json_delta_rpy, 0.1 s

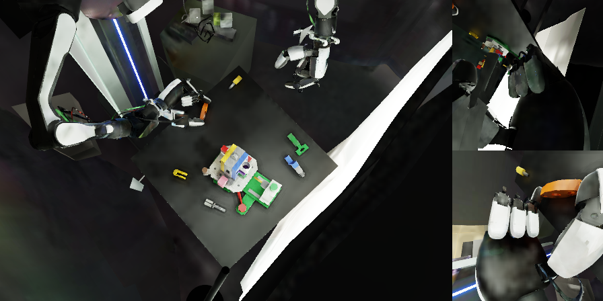R 296 16 20, 60 36 -71, 51 -86 -1, 57, tips 34 115 71, 39 33 78, 22 74 5, 36 74 -9, 47 74 -25. L 422 247 135, -15 -98 -14, 70 -1 -71, 55, tips 43 -113 77, 42 -32 80, 28 -73 16, 41 -70 3, 56 -67 -11. Camera 691 -271 1244, -19 19 -96, 70 71 0

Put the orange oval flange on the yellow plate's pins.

{"right": {"position": {"x": 0.4, "y": -0.3, "z": 0.0}, "rotation": {"roll": 0.1, "pitch": -0.2, "yaw": 0.1}, "grip": 0.13}, "left": {"grip": 0.63}}
